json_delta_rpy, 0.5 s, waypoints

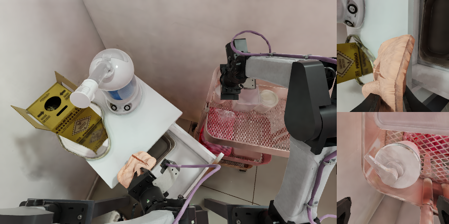R 482 -254 186, 32 -3 -95, -95 -1 -32, 89. L 124 55 276, 65 42 -64, -43 -49 -76, 16. Camera 83 -38 812, 40 3 -92, 3 -100 -2

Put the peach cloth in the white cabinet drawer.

{"right": {"position": {"x": 7.3, "y": -1.8, "z": -34.0}, "rotation": {"roll": 6.8, "pitch": -5.2, "yaw": 0.9}, "grip": 1.00}, "left": {"position": {"x": -9.9, "y": -25.3, "z": -19.6}, "rotation": {"roll": -15.3, "pitch": 9.5, "yaw": -2.5}, "grip": 0.10}}
